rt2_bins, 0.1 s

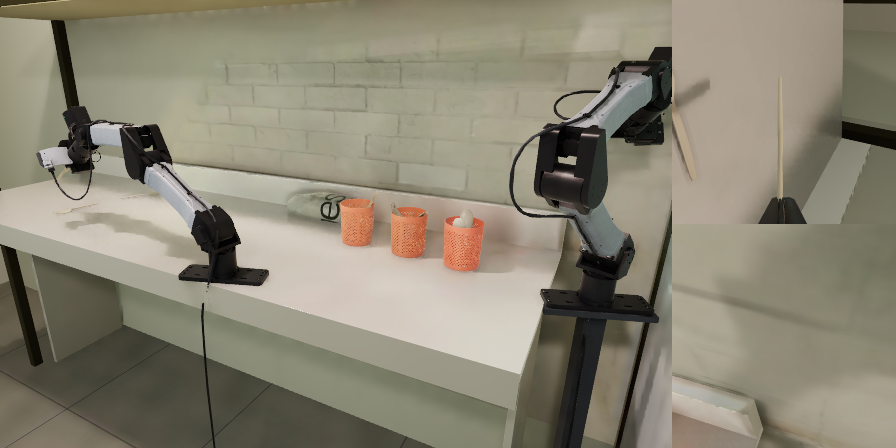R 193 -447 306, 85 -1 -53, -2 -100 -1, 98. L 336 1028 170, 42 76 -49, 24 43 87, 1. Camera -943 -29 478, 93 16 -33, 17 -99 -1

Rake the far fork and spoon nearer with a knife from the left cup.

0 128 128 128 128 128 128 0 129 128 123 129 128 128 255
